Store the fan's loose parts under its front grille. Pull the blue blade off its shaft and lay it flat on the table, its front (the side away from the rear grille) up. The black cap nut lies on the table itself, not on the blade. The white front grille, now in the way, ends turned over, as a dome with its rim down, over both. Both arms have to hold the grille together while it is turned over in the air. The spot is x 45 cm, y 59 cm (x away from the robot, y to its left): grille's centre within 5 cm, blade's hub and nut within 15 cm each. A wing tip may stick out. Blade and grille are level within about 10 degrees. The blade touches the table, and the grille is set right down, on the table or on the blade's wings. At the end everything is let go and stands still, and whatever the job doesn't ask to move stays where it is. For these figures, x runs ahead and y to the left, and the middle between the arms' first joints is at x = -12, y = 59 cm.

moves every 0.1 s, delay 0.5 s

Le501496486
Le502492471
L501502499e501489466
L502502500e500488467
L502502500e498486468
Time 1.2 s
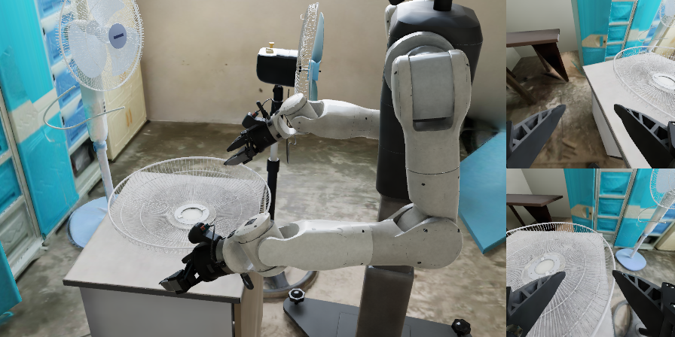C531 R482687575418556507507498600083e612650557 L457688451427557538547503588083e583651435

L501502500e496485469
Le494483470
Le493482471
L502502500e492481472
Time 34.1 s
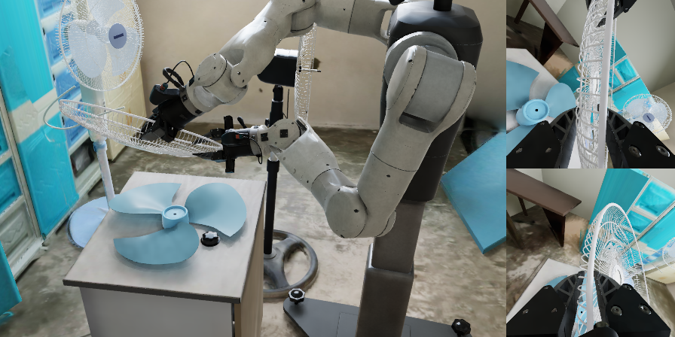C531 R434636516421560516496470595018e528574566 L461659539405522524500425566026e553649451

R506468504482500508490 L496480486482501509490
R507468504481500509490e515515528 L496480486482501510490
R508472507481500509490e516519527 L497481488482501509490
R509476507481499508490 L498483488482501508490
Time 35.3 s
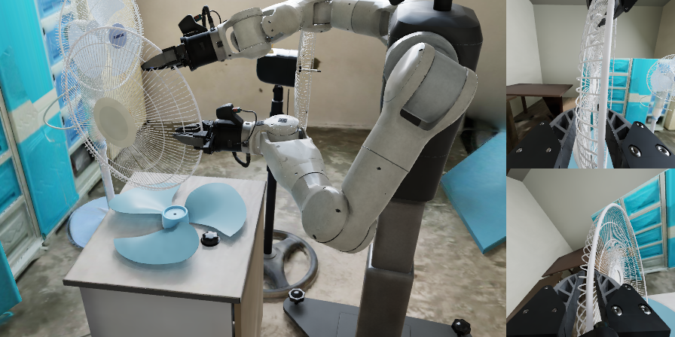C531 R439599525404523485498549587018e546584599 L453638520402501521521502598026e539639432

R517519515481500507490 L506508495481501508490
R518523515481500507490 L507510495481501508490
R519528514482500508490 L508514495482501508490
R520530513483500508490 L509515496483501508490
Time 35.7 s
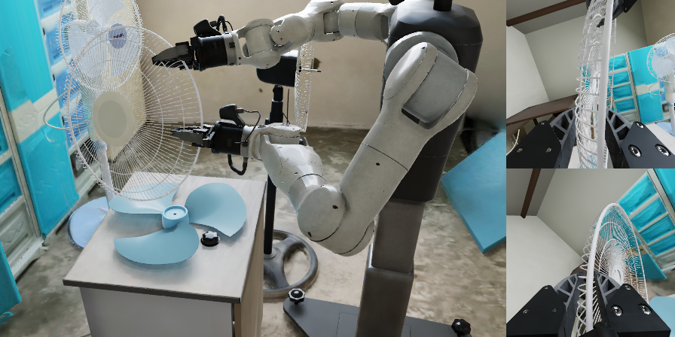C531 R444598532402506482491570571018e555593606 L454636516403495523520531593026e536635427

R521537513482501507490e528543491 L510519496482501507490
R522540512481502508490e531549484 L511520496481502508490
R523545511481503508490 L512523496481503508490
R524546509482503507490 L512523496482503508490
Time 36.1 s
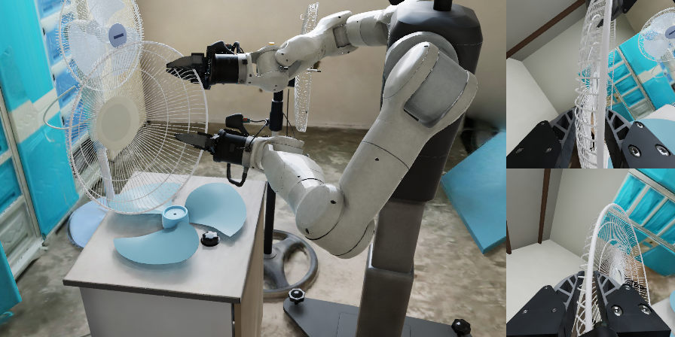C531 R451605539402489484482586549018e566605609 L456639513404490527516557580026e535632422

R525547507482503508490 L513523496482504509490
R526548505482504508490e531545459 L514523496481504509490
R526550503483504507490e530542453 L514524496482504508490e504498493
R526548502483505508490 L515523497483505508490e503498494
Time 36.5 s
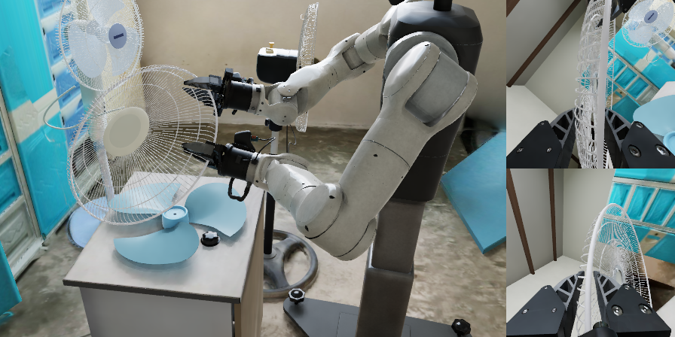C531 R459620546404473492472593525019e577621605 L460646512407486533510578561026e535630419

R523544500484504507490 L514522497485505507490
R521540499486504506490 L513519498486505507490
R516530498490503506490 L511514498489503506490
R511523497493502504490 L508511498492502504490
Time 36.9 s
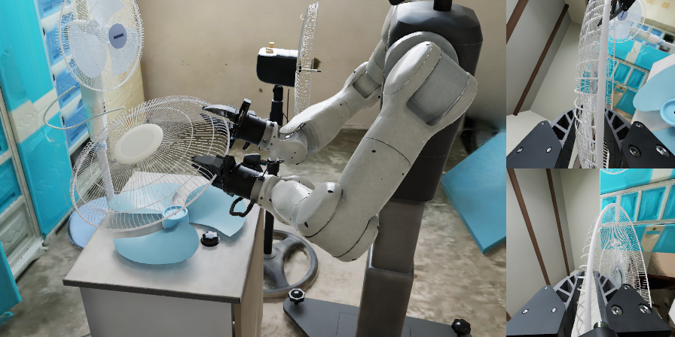C531 R469639549408461506461592502018e587638591 L465654510411484542502593538026e535628416

R506510498497501502490 L505505500497502502490
R502501498 L503501501
R501497498 L502499501
R501497498e503501496 L502499501
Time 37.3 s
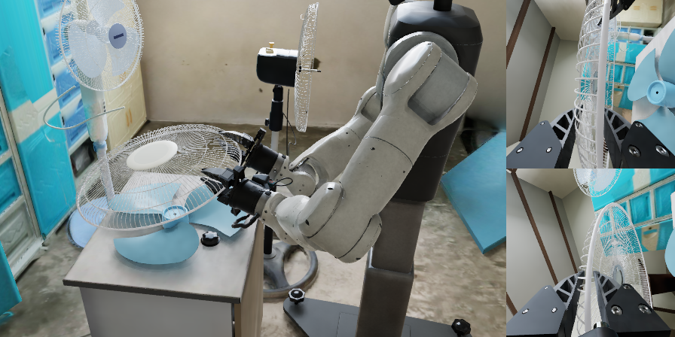C531 R478656550413455521451586485018e593648575 L470662509415486551494598517026e535626414

R500497498 L502499501
R500497498 L502499500
R500497498 L502500501
R500497498 L502500501
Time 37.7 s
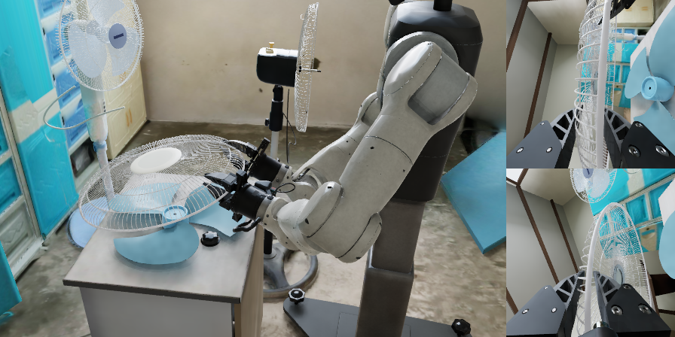C531 R480661550415454525450585482018e593649569 L471665508416487553492599512025e535626414

R500497498 L502500501
R500498498 L502501501
R501498498 L502501501
R501498499 L502501501
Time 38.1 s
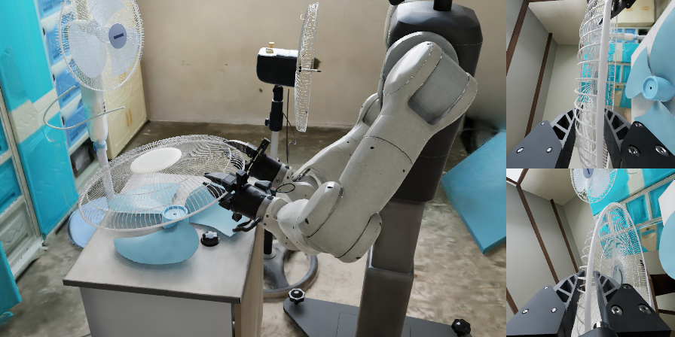C531 R480661550415454525450585483018e593650569 L471664508416486553492599513025e535626414

R500498499 L502501501
R500498499 L502501501
R500498499 L502501501
R500498499 L502501501
R500498499 L502501501
R500498499 L502501501
L502501501
hold
R504507498 L505509500
R508515497499500500490 L508517498499500499490
R513527495499501498490 L512528496498501497490
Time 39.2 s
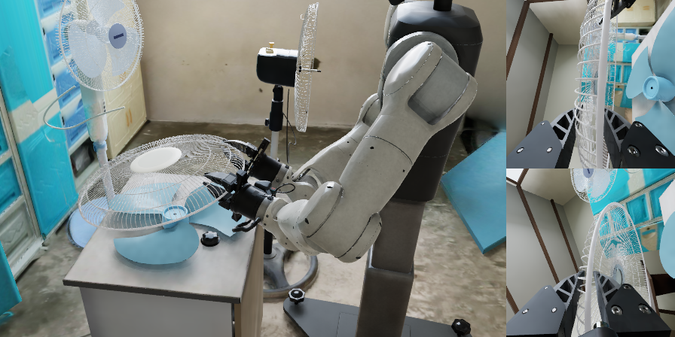C531 R480660550415454525449584483018e593650568 L471664508417486553491599513025e535626414

R516533494499501497490 L515534495498501497490
R513534494e502505475 L512535496498501497490
R508532496499500499490e498504473 L508532497
R504523498 L503523499
R501516498 L500516499
R501505499501501496518 L498508497498499498514
